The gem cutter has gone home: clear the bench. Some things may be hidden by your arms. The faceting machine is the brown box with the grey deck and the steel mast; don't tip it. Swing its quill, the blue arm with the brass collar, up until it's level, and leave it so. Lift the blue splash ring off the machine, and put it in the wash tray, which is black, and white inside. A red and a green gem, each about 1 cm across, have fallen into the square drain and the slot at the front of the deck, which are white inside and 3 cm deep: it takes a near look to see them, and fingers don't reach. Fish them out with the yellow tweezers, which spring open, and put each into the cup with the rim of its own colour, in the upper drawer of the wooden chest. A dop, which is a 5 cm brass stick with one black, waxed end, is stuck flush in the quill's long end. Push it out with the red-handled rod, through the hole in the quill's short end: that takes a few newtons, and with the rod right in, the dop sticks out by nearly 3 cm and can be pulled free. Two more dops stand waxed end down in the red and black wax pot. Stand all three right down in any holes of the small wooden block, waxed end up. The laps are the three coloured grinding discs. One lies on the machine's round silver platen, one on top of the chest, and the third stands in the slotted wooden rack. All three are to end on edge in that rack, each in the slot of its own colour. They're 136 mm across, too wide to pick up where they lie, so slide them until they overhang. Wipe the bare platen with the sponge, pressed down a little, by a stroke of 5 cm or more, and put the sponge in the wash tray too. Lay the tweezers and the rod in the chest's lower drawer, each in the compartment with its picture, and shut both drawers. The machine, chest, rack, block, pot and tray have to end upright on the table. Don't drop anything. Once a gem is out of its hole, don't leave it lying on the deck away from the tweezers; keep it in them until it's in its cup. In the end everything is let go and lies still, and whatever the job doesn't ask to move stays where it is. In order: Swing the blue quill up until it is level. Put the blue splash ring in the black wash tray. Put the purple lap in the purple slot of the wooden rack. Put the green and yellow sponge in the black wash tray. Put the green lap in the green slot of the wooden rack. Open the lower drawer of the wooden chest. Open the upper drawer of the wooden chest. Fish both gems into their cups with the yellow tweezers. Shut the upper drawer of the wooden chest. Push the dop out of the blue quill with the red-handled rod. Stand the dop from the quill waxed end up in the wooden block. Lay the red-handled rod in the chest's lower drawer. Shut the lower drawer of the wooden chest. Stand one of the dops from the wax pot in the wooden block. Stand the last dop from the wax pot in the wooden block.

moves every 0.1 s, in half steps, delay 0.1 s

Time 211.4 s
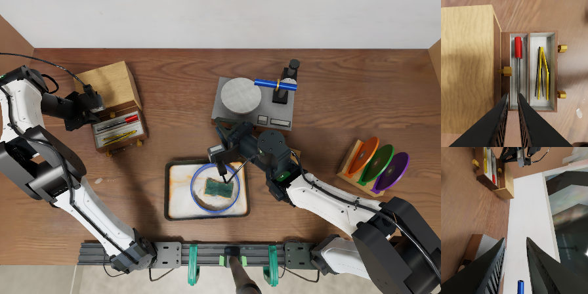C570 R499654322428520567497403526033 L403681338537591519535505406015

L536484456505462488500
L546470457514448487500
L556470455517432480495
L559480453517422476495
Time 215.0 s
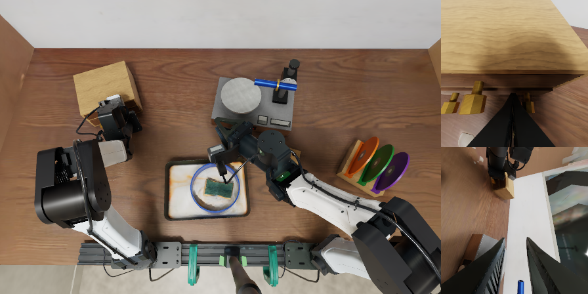C570 R499654322428520567497403526033 L418695349474562574594498534000

L486506507
L486506507
L488506503
L492504502
L495502503
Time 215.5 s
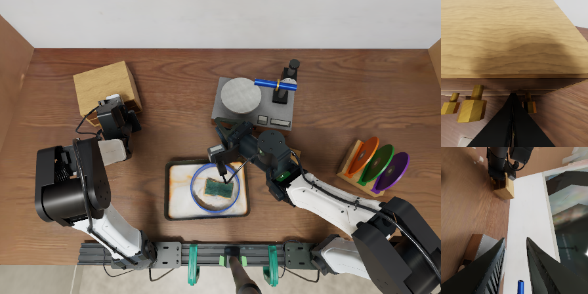C570 R499654322428520567497403526033 L417695350474562574594498534000

L495502503
L495502503
L495502503
L495500503
L495500503
L495500503
L495500503
L495500503
L495500503
L502490486
L508480467
L501466435500494500514
L495452404500488500506
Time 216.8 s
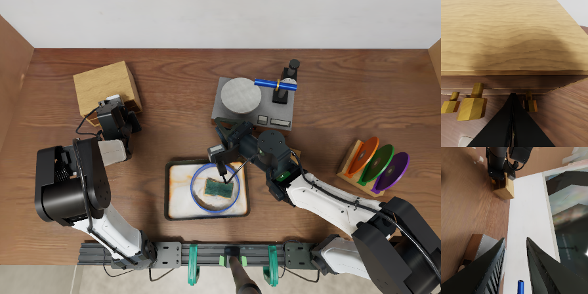C570 R499654322428520567497403526033 L417695349474562574594499534001

L463446380498476496500
L437456366494464492500
L422466355489456487508
L423470353488456486509
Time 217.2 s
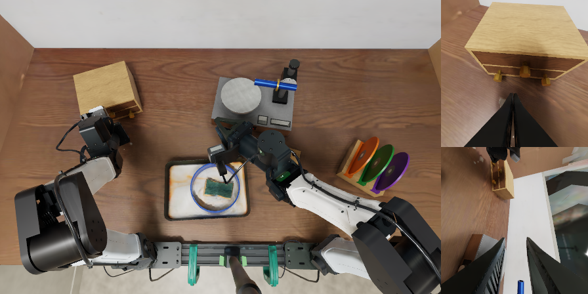C570 R499654322428520567497403526033 L411687334468563570590499543002

L429472352488456486510
L433474355488458486506
L438480356488460486508
L440480360488462486506
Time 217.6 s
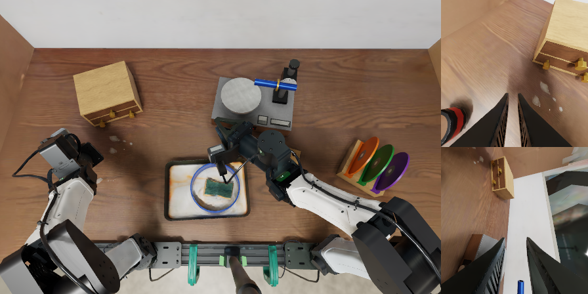C570 R499654322428520567497403526033 L393681307454573551573498568016

L444476367488466486508
L443466379490470489505
L453466400494478492506
L467476416493484490500
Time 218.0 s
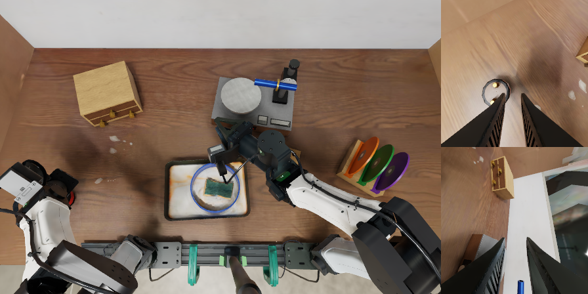C570 R499654322428520567497403526033 L381679282451582531553499585026

L493506454495496494500
L506530486498504496500
L515536504500506496500
L524544499498506492500
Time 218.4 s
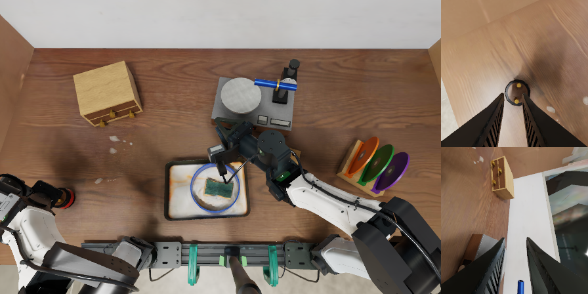C570 R499654322428520567497403526033 L376677275450582527548501588028

L527536496498504492500
L525530497498504492500
L526528494498502492500
L526528494498502492500
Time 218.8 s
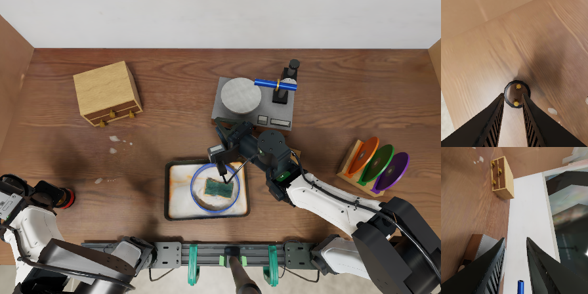C570 R499654322428520567497403526033 L375679275450582527549501587028

L526526494498502492500
L526526494498502492500
L522518496499502494500
L513508500
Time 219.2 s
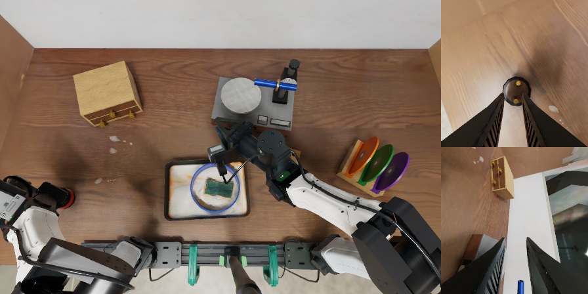C570 R499654322428520567497403526033 L377682274452584527549500587028

L507502501
L505498502
L503498501
L503496501
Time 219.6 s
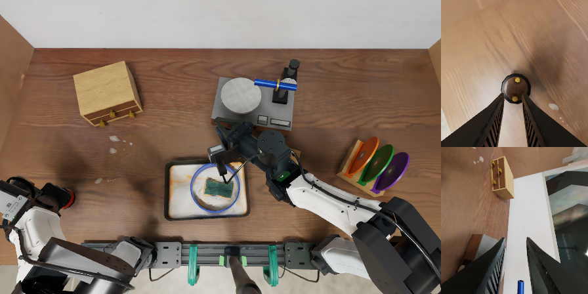C570 R499654322428520567497403526033 L378683274453584527549500587028

hold
hold
hold
hold
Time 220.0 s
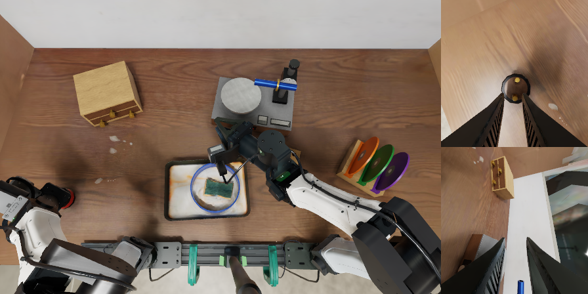C570 R499654322428520567497403526033 L378682274453584527549500587028

hold
L502508499
L507514501499500498500
L507524501
L504526505
L503530505
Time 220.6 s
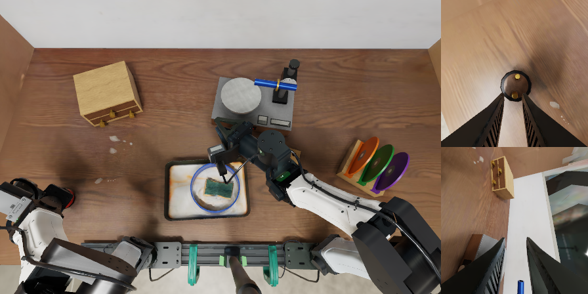C570 R499654322428520567497403526033 L380685274453584527549500587028

L501534506
L498528505
L498522505
L495514504
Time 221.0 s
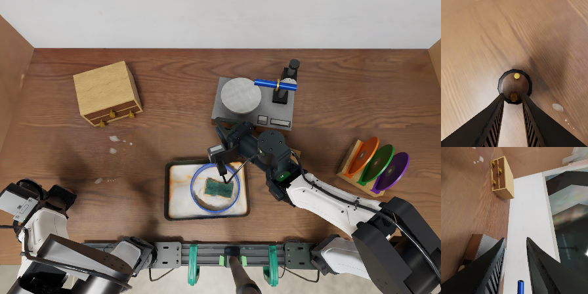C570 R499654322428520567497403526033 L380688274453584527550500587028

L497512504
L497510504
L497510504
L497508504
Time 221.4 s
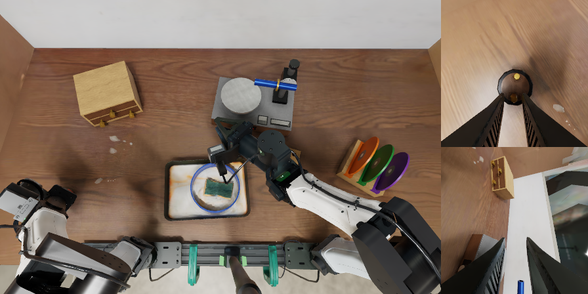C570 R499654322428520567497403526033 L379688274453584527550499587028

L499508503
L499502503
hold
hold
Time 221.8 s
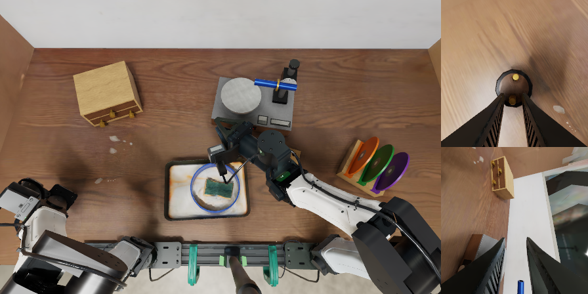C570 R499654322428520567497403526033 L380689275454584527550499587028

hold
hold
L498500501501500502471
L498500501501500502471
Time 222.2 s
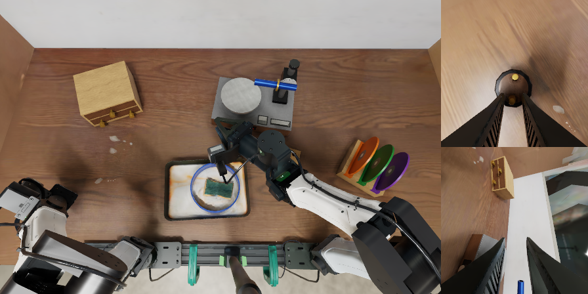C570 R499654322428520567497403526033 L380689275454584527550499587019

L500500500500500500490
L501500497500500500491
L502500499500500500491
L498496501501500502491
L495490503502500504491
L489480505504500507491
L482468509505500511491
L480452510506500513491
L478436511506500513491
L478424511506500513491
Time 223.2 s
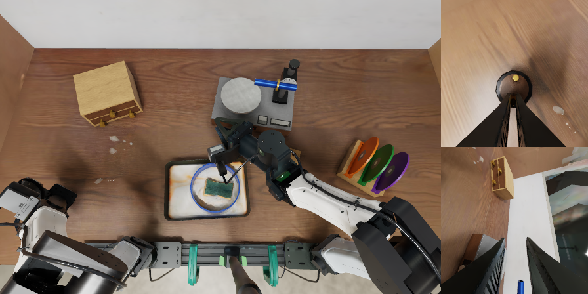C570 R499654322428520567497403526033 L379689275453584528550499587009

L478418513506500513491
L478424511505500511491
L480430510505500511491
L482442509505500511491
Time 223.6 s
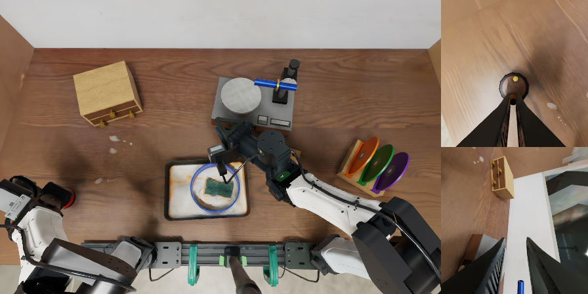C570 R499654322428520567497403526033 L379682275453584527550499587009

L484448508505500511491
L484454508505500511491
L484458508504500509491
L484460508504500509491
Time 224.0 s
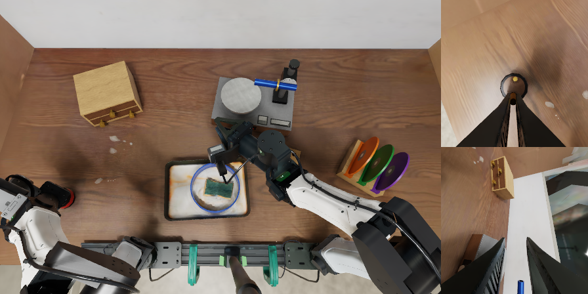C570 R499654322428520567497403526033 L379680275453584528550499587009

L484460508504500509491
L484462508504500509491
L486468507504500509491
L493482504
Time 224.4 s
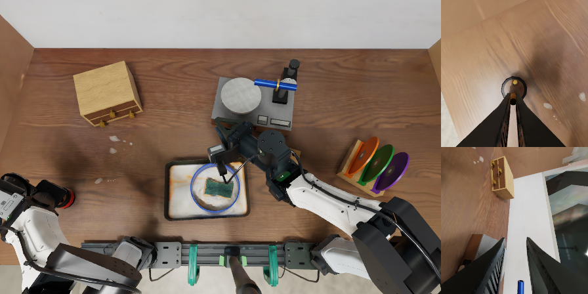C570 R499654322428520567497403526033 L378677276451582529550499587009

L498494501
hold
hold
R496498497492502506500 L506480513500502496491
R491498495484502512500 L514462524501502493491
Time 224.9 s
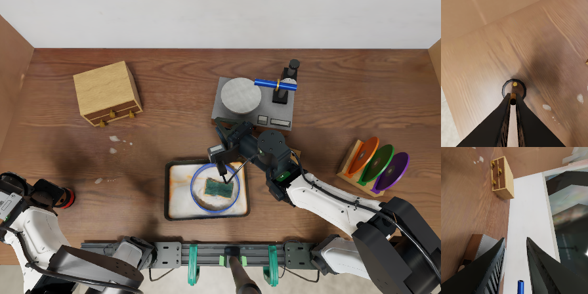C570 R499654322428520567497403526033 L378676276451582529550499587009

R487498495469504522500 L544462545500502473491
R485494496457506530500 L577474556499498456491
R479488494444508541500 L605490564498494436491
R474482493435508550500 L619504566495488422491
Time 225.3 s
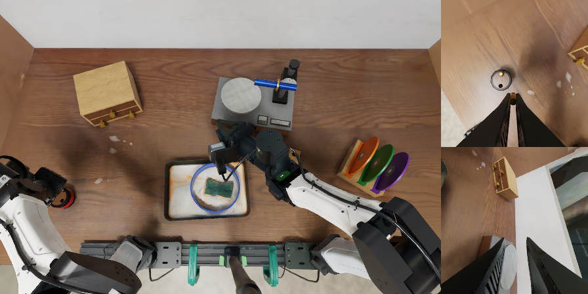C570 R500657322429526566503408539033 L386669281463589528553496585009

R470482488431508554500 L631510567494484416491
R469480486428508558500 L637506571495482413491
R469484486426510559500 L643504573496480411491
R469488486424510558500 L648500574494480407491
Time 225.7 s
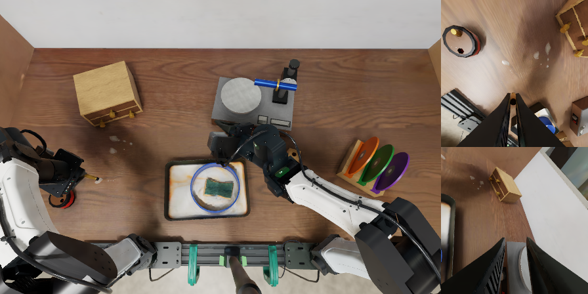C570 R498658321427532561528433568033 L409668291507598518544481588009

R468492485423508556500 L652496574494480405491
R468498485420508555500 L656492573493482403491
R468504485419506553505 L656486573492480402491
R469510486416506552505 L658480572491480400491
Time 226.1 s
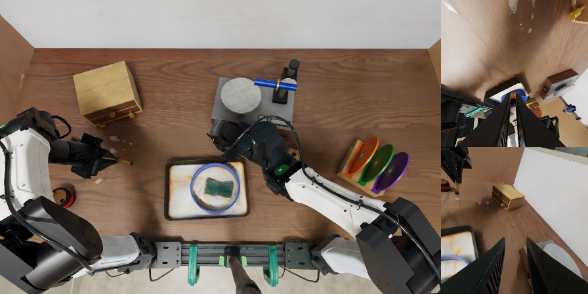C570 R495657320422532554547471584034 L432668301547587514528470591009

R469512486416508552500 L643474564490482407491
R469508486416508552500 L628470557492482415491
R469506486418508551500 L600472540494484438491
R471506485418508551500 L581478525497484457491
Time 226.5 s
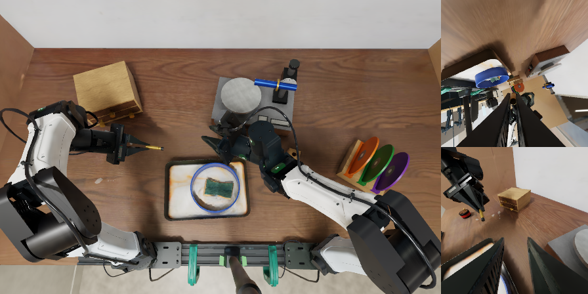C570 R492660317417532546553517583036 L453665310577563514512465593009

R470508484416508552500 L555490508494486470491
R471512483416506550500 L540494496489488477491
R475520481412506548500 L524494495491490482491
R477528480411506546500 L519498493493492486491
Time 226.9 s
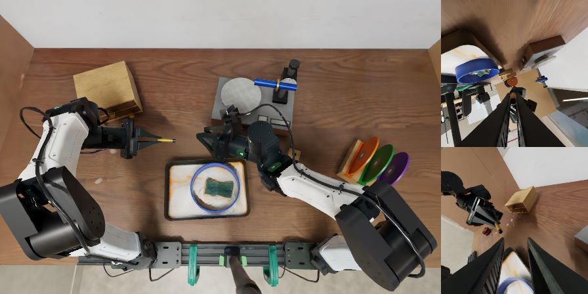C570 R488659317412524541546559566036 L460663314582555518504464593009

R478532477410506544500 L515502490494494487491
R478536473408504543500 L514502488494496487491
R477536471408504545505 L513502489495498489491
R477532471408504545505 L513502489497498488491
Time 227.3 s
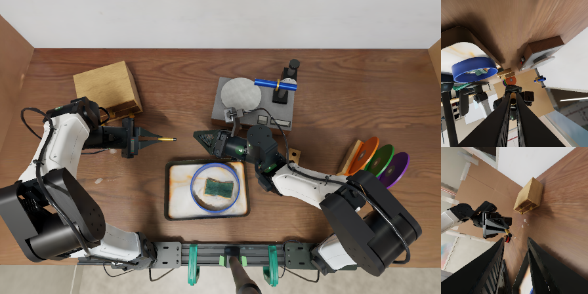C570 R486659316409515538529589536037 L461663314582554519502465594009

R477532476415504540500 L512502492497498490491
R479530479422504536500 L507500496499498494491
R477524485438504528500 L504498500
R475524490450504520500
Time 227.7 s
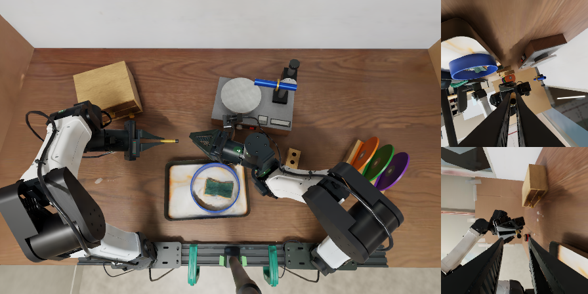C570 R482660313406506535507600501039 L462663313584551519499466594009

R476520496467504510500
R478514500480504505500
R482508504492504502500
R485508505
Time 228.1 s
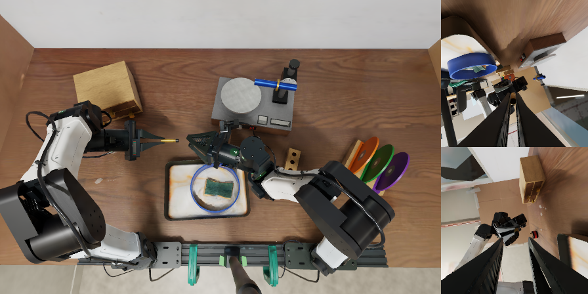C570 R480661311406506535501599485039 L462663313584550519499466594009

R488508503
R488508503
R488508503
R487508502
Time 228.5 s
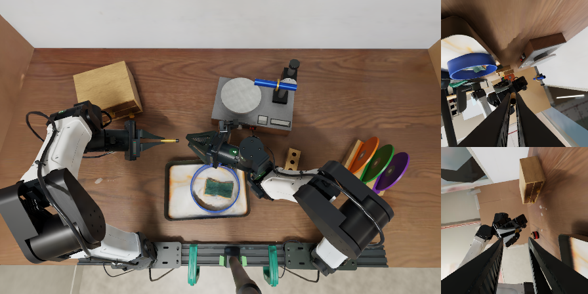C570 R479661312407506536500599484039 L462663313584550519499466594009

R491506500
R496504500
hold
hold
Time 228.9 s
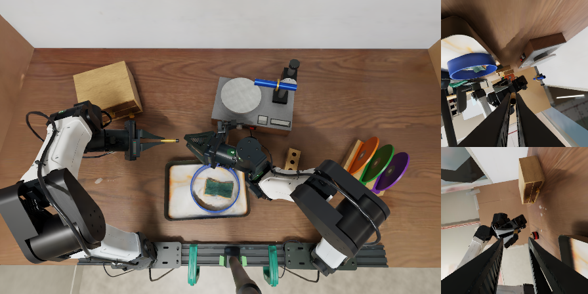C570 R478662312407506536500599484039 L462663313584550519499466594009

hold
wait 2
R491500500
R484500499499498503500
R473498500
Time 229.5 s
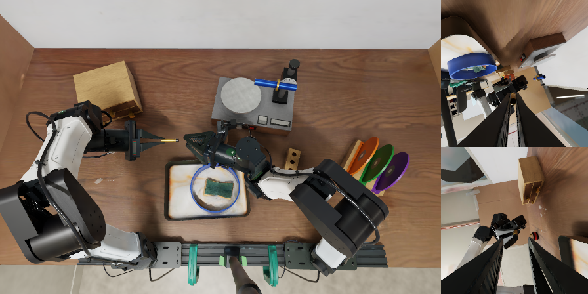C570 R477662312407506536500599484039 L462663313584550519499466594009

R469498500
R467494501501500502493
R470496502501500502493
R479500503500502500492
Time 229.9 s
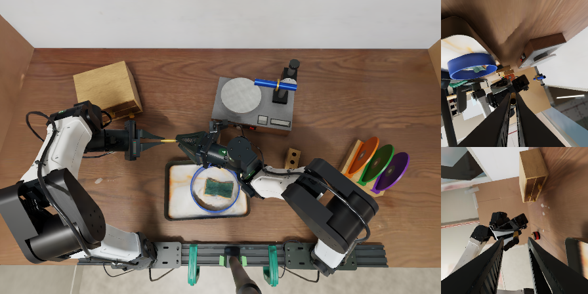C570 R472662311406506534500599484038 L462663313584550519499466594009

R489502505498502501495
R497502504
hold
hold
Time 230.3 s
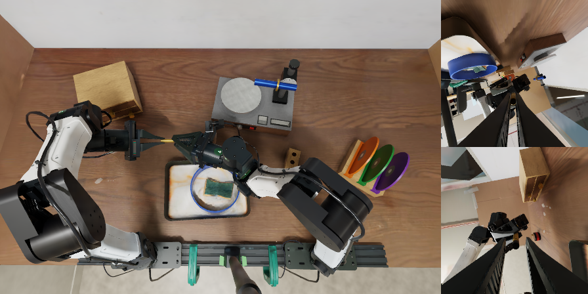C570 R469662312406506535500599484032 L462663313584550519499466594009

hold
hold
R501498502500500500468
R500498500500500500468
R500498500500500500488
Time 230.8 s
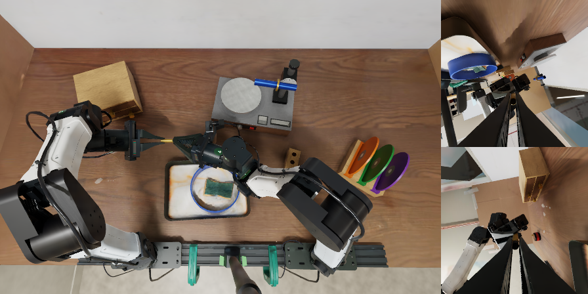C570 R469662312407506535500599483011 L462663313584550519499466594009

R500498500500500500490
R500498500500500500490
R500498500500500500490
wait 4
L500500500499500498523
L500500500500500500523
L500500500500500500517
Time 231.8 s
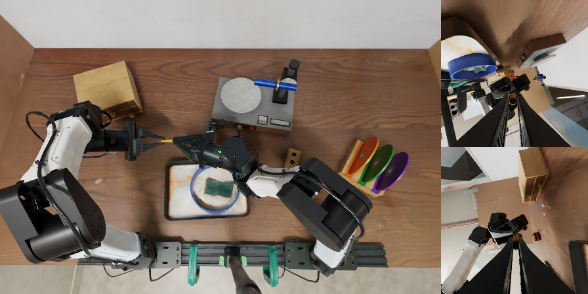C570 R469663312407506535500599483010 L462663313584550519499466594022

R500496500
R500496500
hold
L490500503
L482500504500498500500
R508496503 L470500506
R516496505502502499490 L460500509
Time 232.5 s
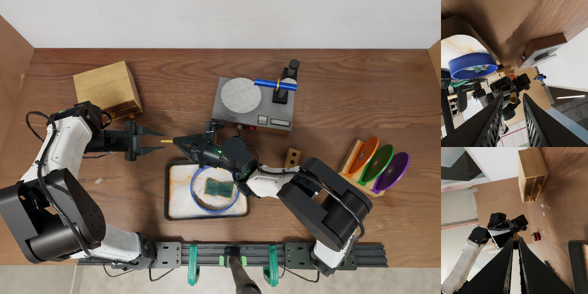C570 R469663312407506535500598483010 L462663312584550518499467594031

R531494505 L441502507505498511500
R543490501 L428508502508500521500
R574486492506502490490 L402516481508502543500
R593480481511498481490 L379524468509506560500
